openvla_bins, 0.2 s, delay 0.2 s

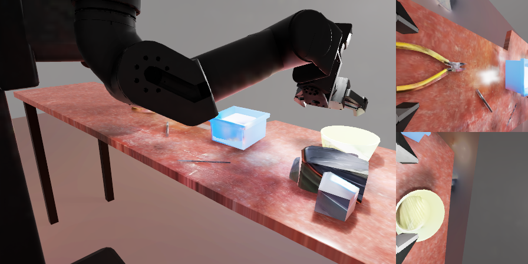R 319 -56 717, 47 30 83, 81 22 -54, 107. L -201 -111 1130, 57 82 -10, -56 30 -77, 106. Camera 337, 0 -93 -37

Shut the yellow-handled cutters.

128 128 128 128 128 128 255 128 129 129 128 128 128 244
